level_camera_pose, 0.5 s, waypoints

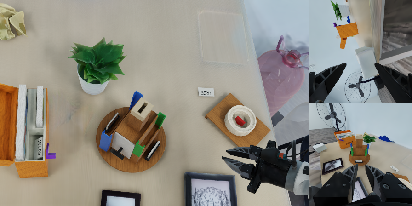R 377 938 364, -75 51 43, 49 -1 87, 20. L -171 1114 72, -43 16 89, -17 95 -26, 78. Camera 1170, 17 87 47, 98 -19 0
R594734341425551543549499587020 L457779268457516589483595474078

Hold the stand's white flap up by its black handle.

L457781269447508584491598485078
